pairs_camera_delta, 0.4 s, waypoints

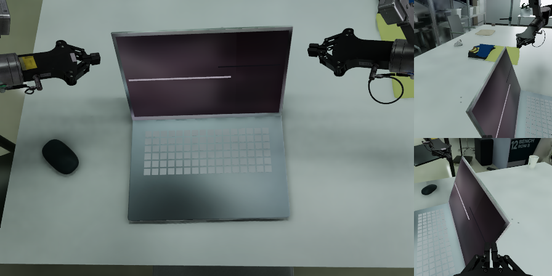R 204 -167 723, -86 -18 48, 36 -89 30, 3. L -221 -156 750, 87 -22 45, 39 86 -33, 1. Camera 864, -4 -33 -94

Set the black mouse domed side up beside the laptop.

R: position x=+24 y=+6 z=-3 rotation rx=-0.2 ry=+0.9 rz=+0.2 grip=+31 | L: position x=-13 y=+5 z=-9 rotation rx=+0.4 ry=+0.3 rz=-0.3 grip=+29
